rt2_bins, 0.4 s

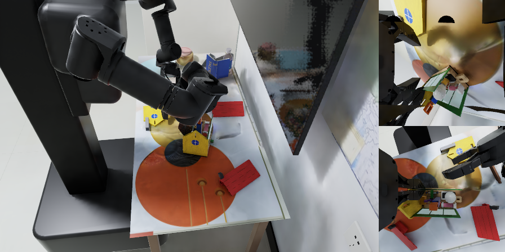R 261 -20 104, 0 2 -100, 96 -29 0, 3. L 202 97 58, -12 -76 -64, 57 -59 58, 104. Camera 194 -895 1032, 7 70 -71, 100 -9 0

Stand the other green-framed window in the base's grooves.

0 128 127 126 127 128 128 215 117 162 141 163 118 111 156
